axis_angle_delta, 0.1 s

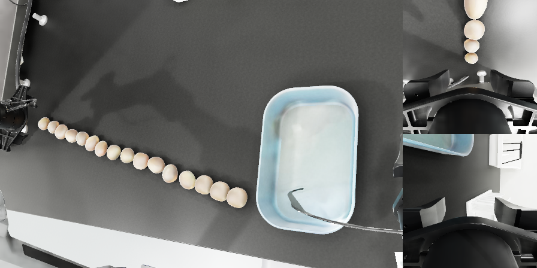R 271 -184 117, 86 20 -48, 49 -3 87, 70. L 347 692 108, 17 54 -82, -97 24 -4, 70. Camera 172 -218 693, 19 53 -83, 12 -85 -52

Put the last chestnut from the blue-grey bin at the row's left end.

right position: 1.3 0.0 2.0; rotation: 0.14 -0.94 -0.32 4.4; gripper: 7.0
left position: -0.2 -1.0 -0.8; rotation: -0.54 0.79 -0.30 1.7
